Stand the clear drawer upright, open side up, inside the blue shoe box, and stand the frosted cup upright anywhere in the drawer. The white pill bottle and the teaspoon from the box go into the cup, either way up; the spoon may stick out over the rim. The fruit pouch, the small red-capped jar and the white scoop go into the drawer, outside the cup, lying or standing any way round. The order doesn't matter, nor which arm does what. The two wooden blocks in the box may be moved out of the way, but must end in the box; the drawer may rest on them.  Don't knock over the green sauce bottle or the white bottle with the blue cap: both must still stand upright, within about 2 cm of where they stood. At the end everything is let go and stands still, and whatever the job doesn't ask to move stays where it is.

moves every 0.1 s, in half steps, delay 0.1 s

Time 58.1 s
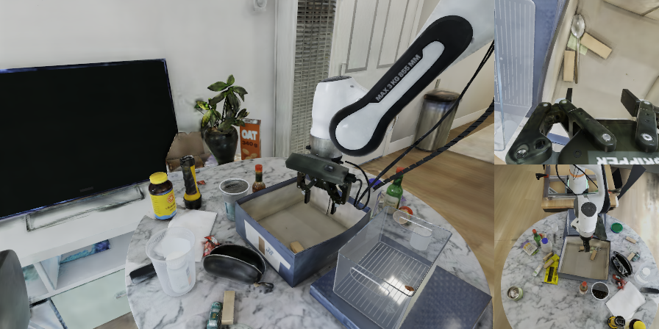C526 R543610399501600500423501564075e613469342

R510526513
R521548528
R531572540
R538590551
R538600556
R527582545
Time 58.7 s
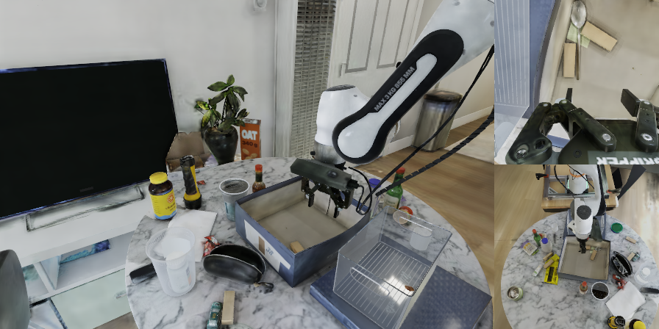C526 R548617403500600500424500565075e612472345

R515584538
R506588533
R500572528500494500500
R499574523500494500500
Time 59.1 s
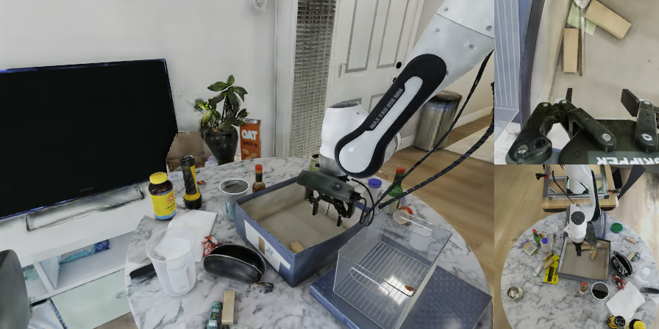C526 R552627406500600499425501566075e609477351

R498574521500494500500
R495568517501494498500
R492564514501492498500
R486552507501492498500
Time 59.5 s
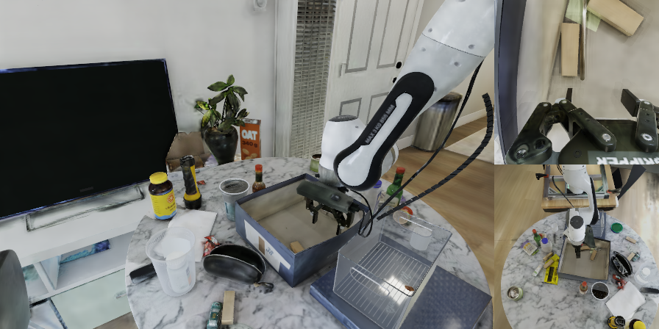C526 R552635407500600499425500566075e607482355

R481544503503492499500
R477534498503492499500
R475526492503494497500
R477522493501494496500
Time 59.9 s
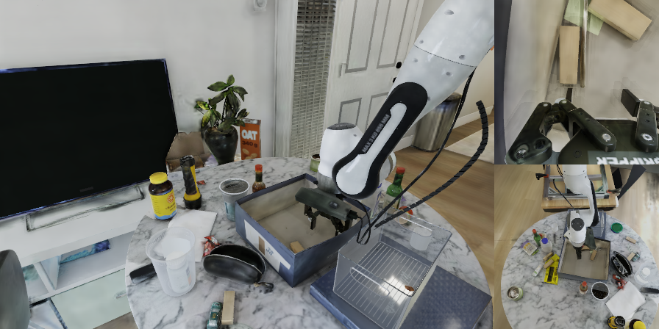C526 R551640405499600499424500565075e605485356

R479520494
R483520495
R484520496
R484520496
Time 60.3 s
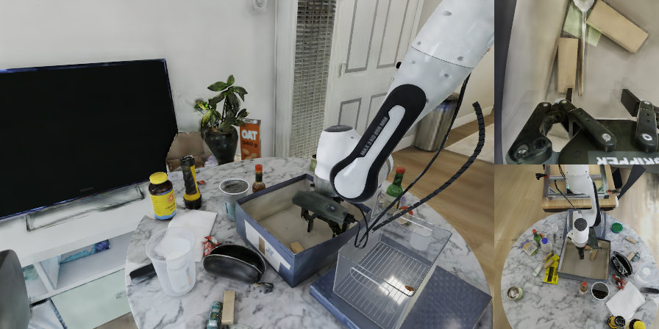C526 R548640403499600499424500564075e603485355

R486520497
R489520500
R492520503
R495520507
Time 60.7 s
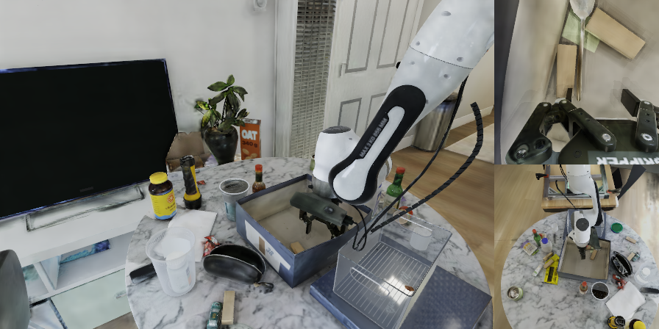C526 R547640401499600499423500564075e602485354

R496520509
R496518509
R497516507
R497516507
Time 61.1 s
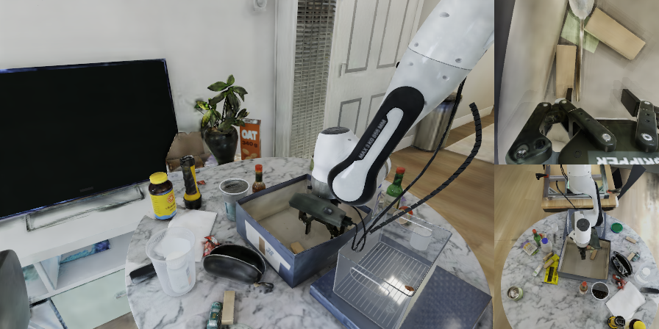C526 R546640402500600499423500564076e602486354

R498516506
R500516506
R500516504
R500516504
R500516504
R500516504
R500516504
R500516504
R500516504
R500514504
R500514504
R500514504
R500514504501498498492
R500514504501498498492
R500514504501494498486
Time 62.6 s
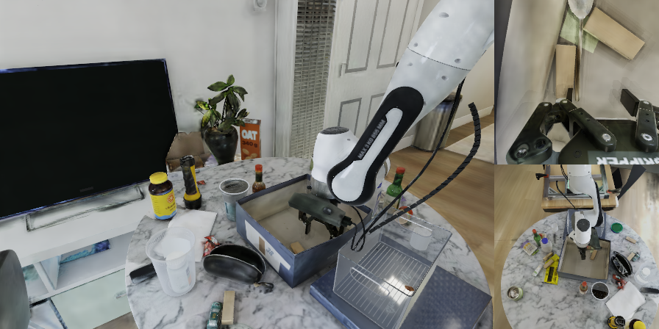C526 R546640402500600499423500564070e602486354

R501512503501490498492e497510507
R501510503501484498486
R501512503500480500493
R504512501500478500487
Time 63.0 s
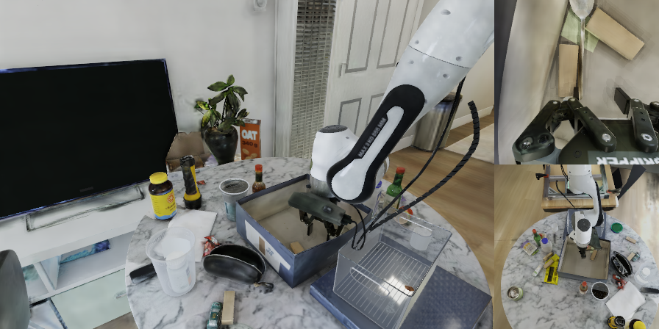C526 R546639402501600500422501562055e602485354

R506514500500476500493
R507512498498476499485
R507510498497476501492
R504504501499476502484
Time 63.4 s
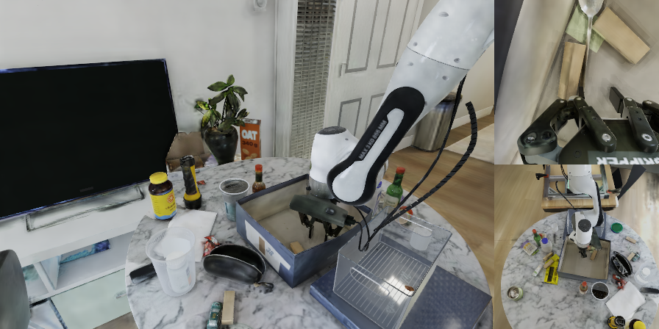C526 R546641402502600500416501555040e601486354

R500498504499476502491
R500498504499482502484
R501498503499488502491
R502498501499492504493
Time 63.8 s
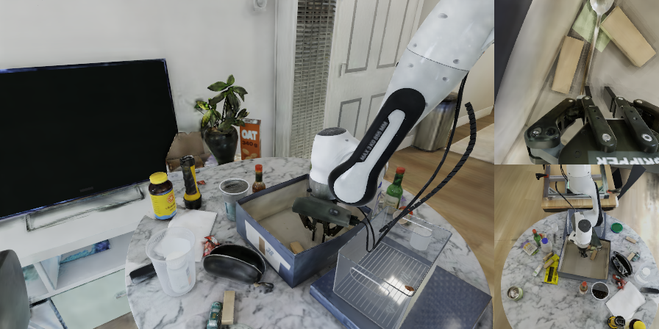C526 R546641402502600500412501548022e602486355

R502498501499492504500
R501498503499492504500
hold
hold
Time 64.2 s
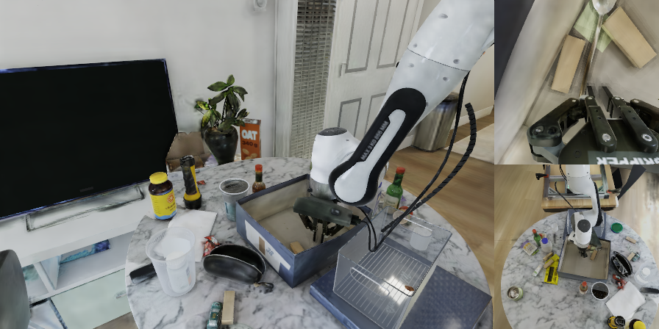C526 R546641402501600500411501546019e602486355

hold
R500498496
R500498496
R501500496501502498493
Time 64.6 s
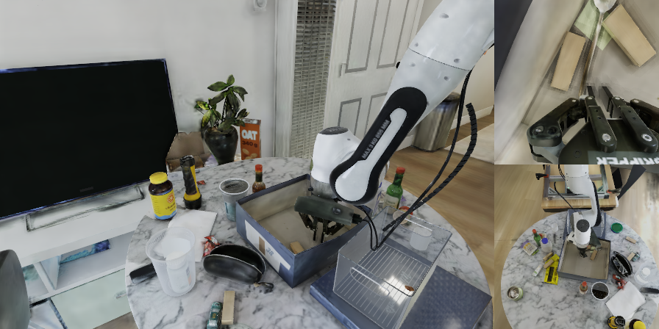C526 R546641403500600500410500544019e603486356

R503500497501502498493
R503500497501502498483
R503500497501502498489
R503500499501502498491
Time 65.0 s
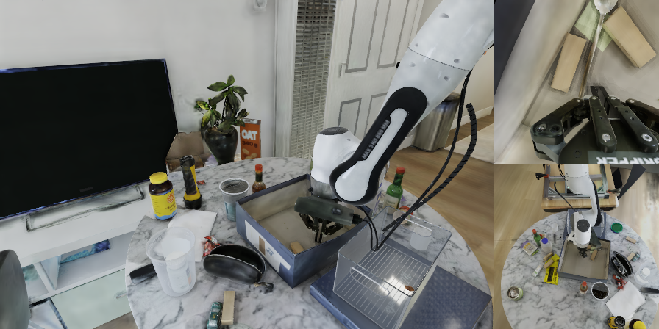C526 R546641402500600500410500544005e603486356

hold
hold
hold
hold
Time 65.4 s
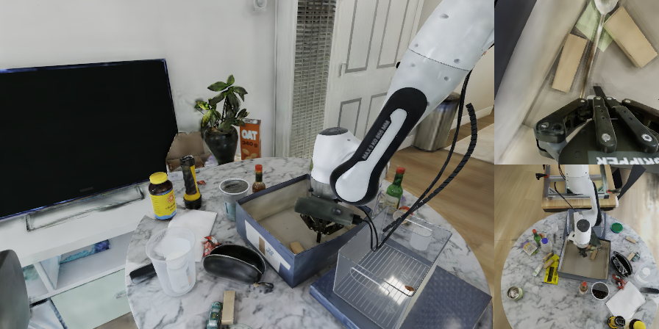C526 R546641402501600500411501545000e603486356

hold
hold
hold
hold
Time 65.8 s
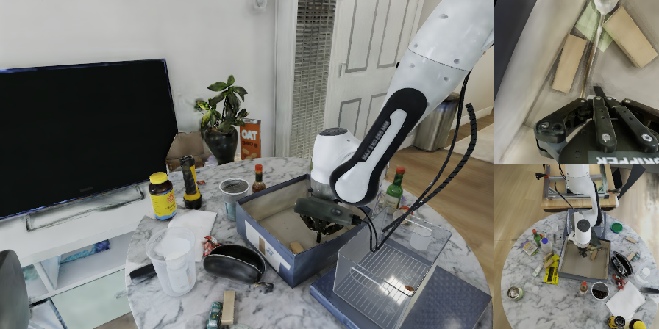C526 R546641402501600500411501545000e603486356

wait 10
R500490500500510500500
R500484500500520500500
R495480496500528500500
R493480491498532499500
R497486486498526499540
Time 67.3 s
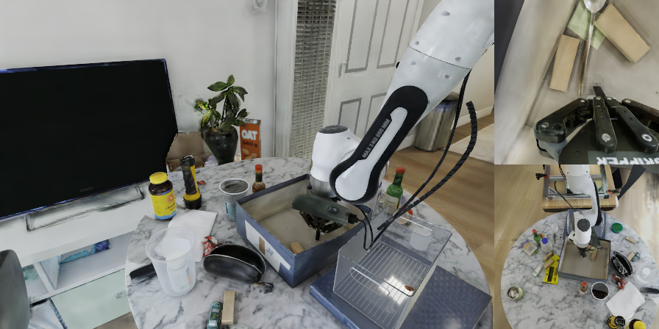C526 R546639403500600501415500553000e603486355

R500492485496516499540
R503496486496510499540
R507498488496506499540
R508498490496504500538
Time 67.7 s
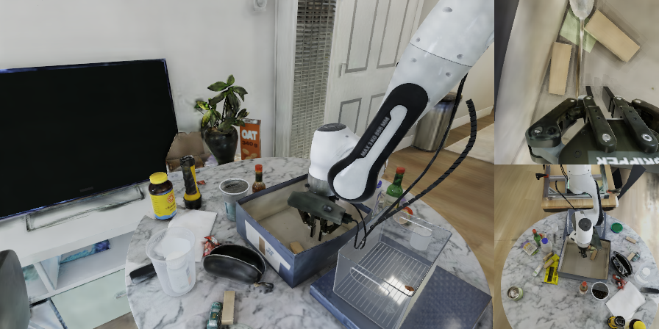C526 R545638403500600501419499559027e602485354

R506498490496504500528
R506498491496502499519
R503498493498500499509
R501498496
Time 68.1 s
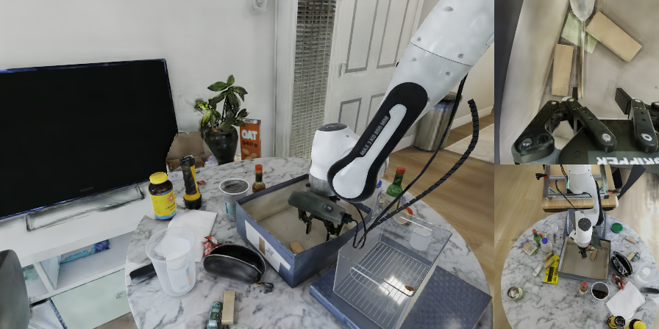C526 R545638402501600500421501561061e602484353

hold
hold
hold
hold
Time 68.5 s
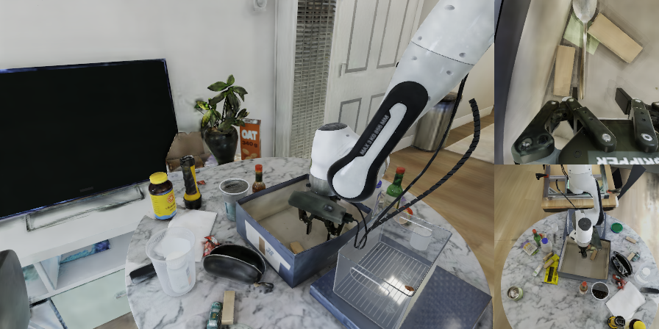C526 R546638401501600500420501561061e602484353

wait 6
R499508502
R499514502
R499516502
R499522502
R499528504
R498530506
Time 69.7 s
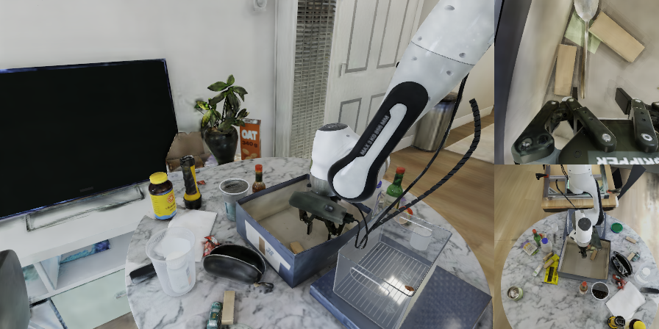C526 R546638401501600500420501560061e602484353

R495528507
R493522508
R490520509
R490518509
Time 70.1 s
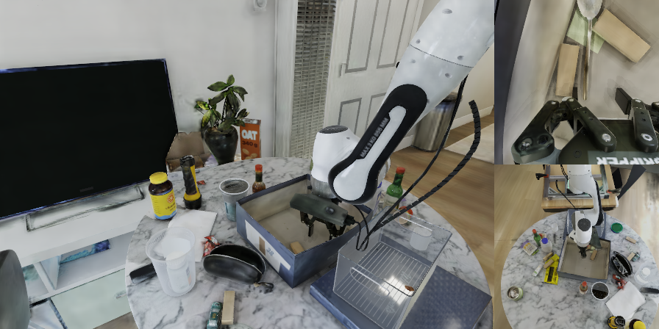C526 R547639401502600499420502561061e602485354

R490518509
R490518509
R493518506
R497516503
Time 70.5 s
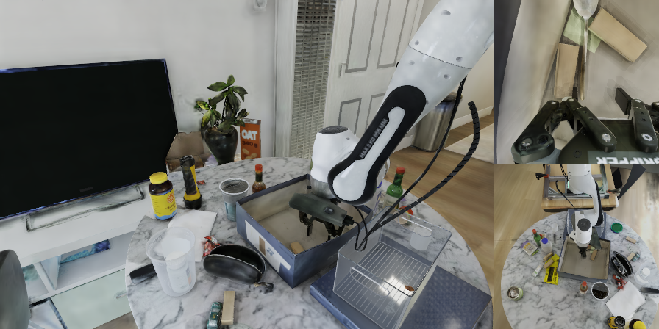C526 R546640402501600500420501561061e602486354

R500512500
hold
R496490505
R499490504
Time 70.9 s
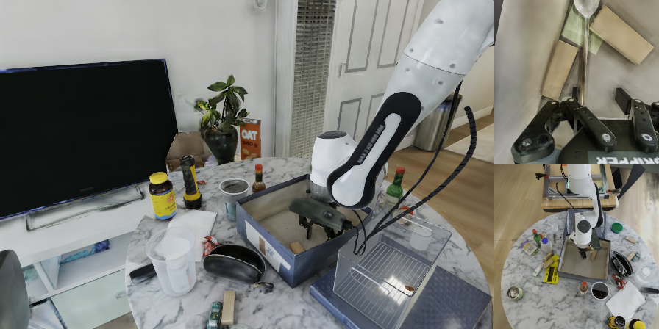C526 R546643401501600499420501561061e601488355

R500492500
R503492499
R503492499
R503494499
R503494499
R503494499
R503494499
R505494498
R505498498
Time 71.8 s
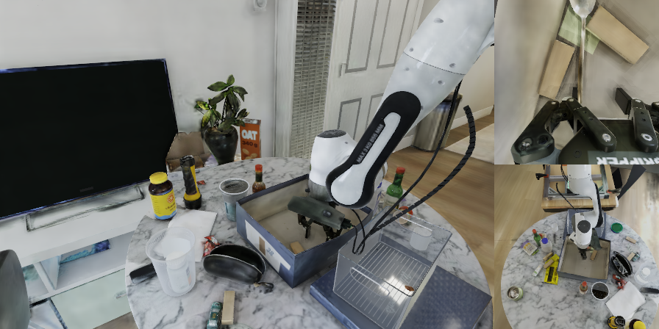C526 R545642402500600500420500561061e601488355

R506498496498494499491
R506498496498490499491
R506496496498486499486
R506496496498484499493
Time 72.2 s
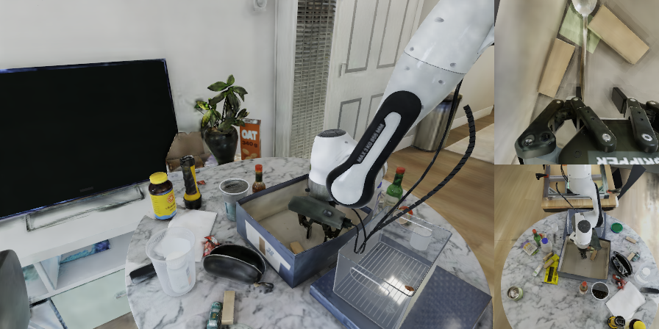C526 R545642402500600500419500558050e601487355

R507496494498482499487
R507496494498480499493
R507498494496480499486
R507498494496482500492
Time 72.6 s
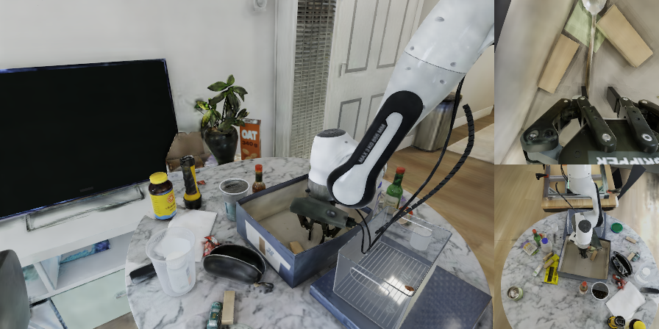C526 R545642403501600501413500550035e601487355

R507498494496488500485
R505498493496494500491
R505498493496496500493
R503498493
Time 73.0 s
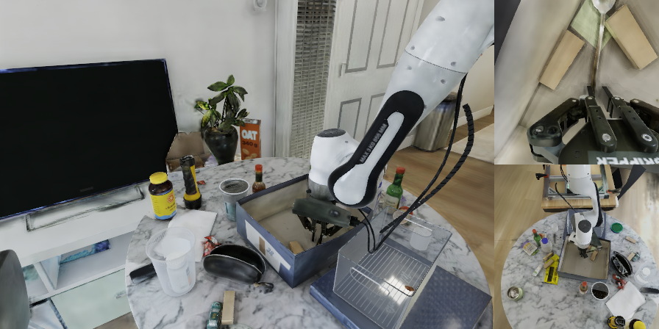C526 R545642403501600501411500545019e601487355

R503498493
R504498495
R505498498
hold
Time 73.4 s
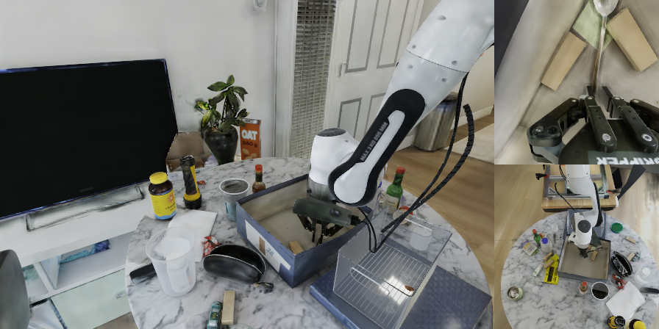C526 R546641402501600500410501544019e602487356

hold
hold
R499502497500500500493
R498502499500500500493
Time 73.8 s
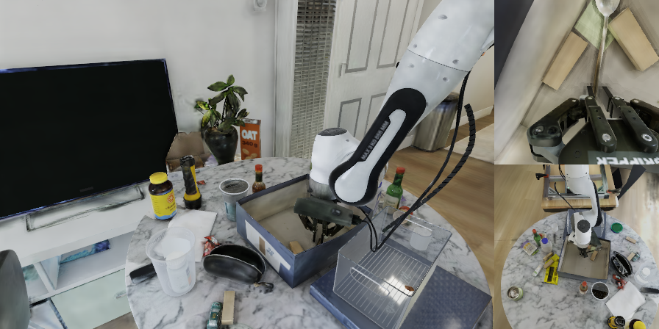C526 R546641402501600499410501544018e603487356

R499502502502500501483
R499502502502500501488
R499502502502502501491
R499500502502502501493
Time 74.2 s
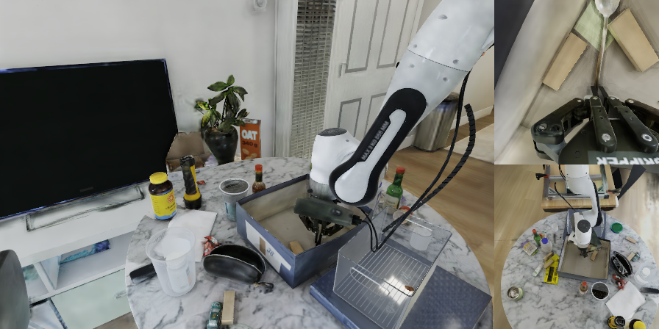C526 R546641401501600499410501544008e603487356

R499500502502502501493
R499500502502502501493
hold
hold
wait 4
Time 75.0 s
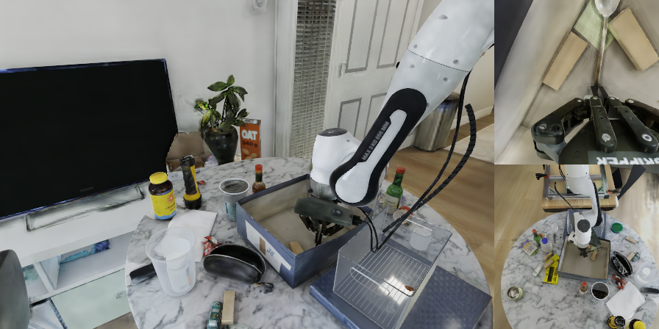C526 R546641402501600500410501544007e603487356

hold
hold
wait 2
R495480502
R491460505
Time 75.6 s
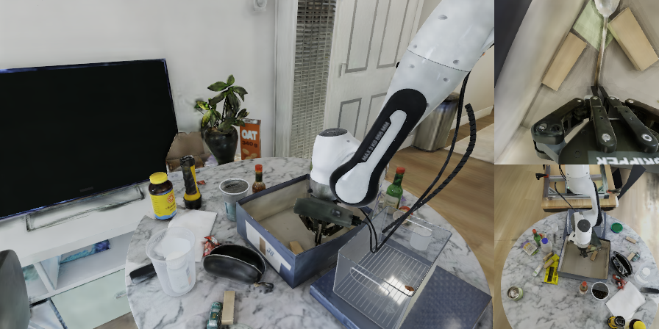C526 R546641402500600500410500544007e603486356

R484420509
R482390508
R487362499501496496493
R494346493503496497493
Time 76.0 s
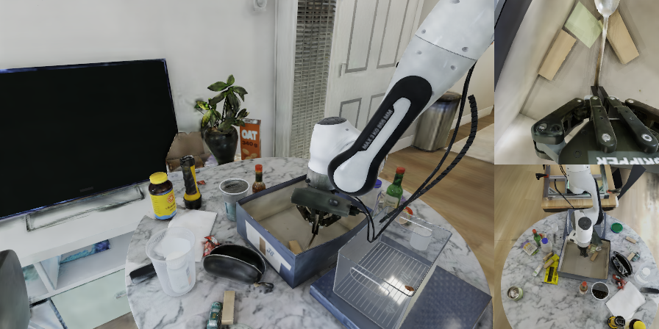C526 R543632405500600503410498544007e605482352

R496344488517490496493
R497348481529484497493
R482358474539480494493
R469368469543480493493
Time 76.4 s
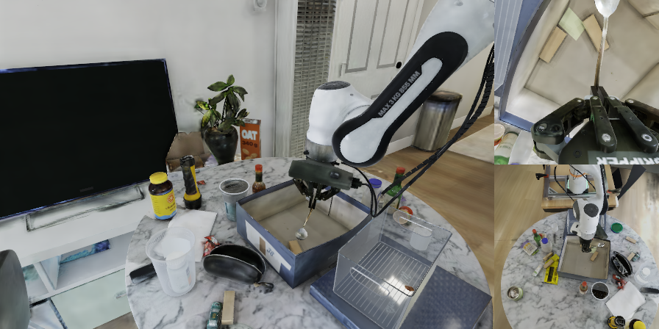C526 R539609406499599514408493538007e611470342

R444384467545480496493
R428398470545480496493
R423424476541482495493
R421444482537484493493
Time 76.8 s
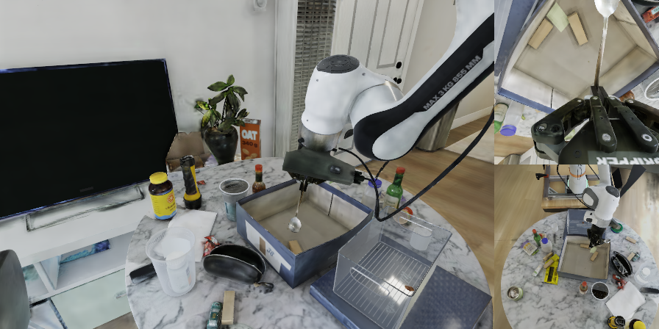C526 R529591400496593537404486525007e615464330

R423458493535486494493
R416466499535488494493
R411472502536488495493
R407480502535488494493
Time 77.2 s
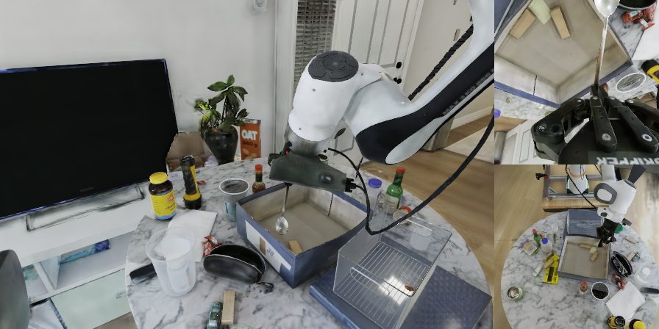C526 R518584395492585552402483513007e613463326

R400486502535488494493
R396488502535488494493
R398488503535488494493
R394488501536488495493
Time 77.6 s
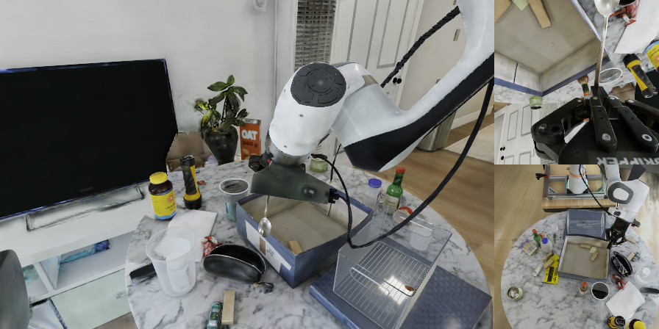C526 R506580392488575565402482503007e608465324

R392488500538488496493
R394488501536488497493
R390488500536488497493
R390486500537488498493
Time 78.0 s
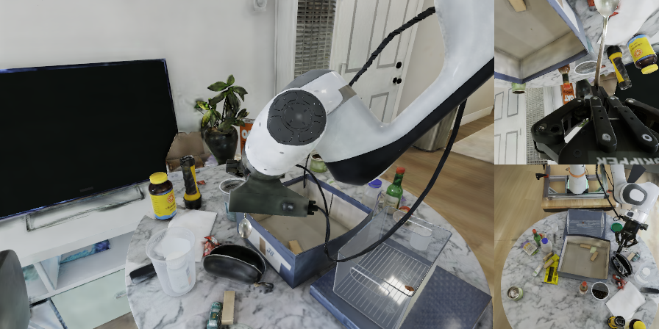C526 R493576389483564575402483492007e601469322

R392486500536488497493
R391488498538488496493
R390488495538488496493
R392488496537490498493
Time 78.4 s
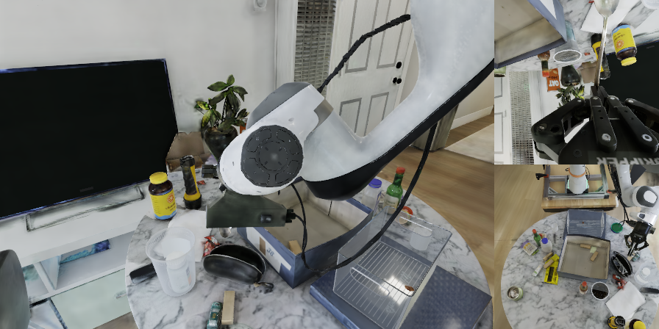C526 R479572386477550583403485482007e593474319

R391490493537490498493
R388488495537488498493
R393490494537488498493
R395490495536490497493
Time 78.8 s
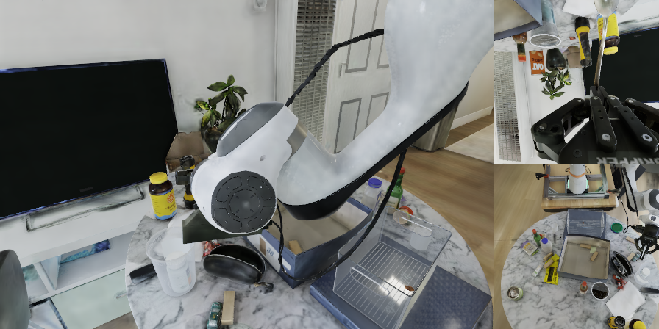C526 R465569382470535589405489472007e586481316

R403492496534490496493
R411494497531492497493
R423496500527494496493
R440500504524496494493
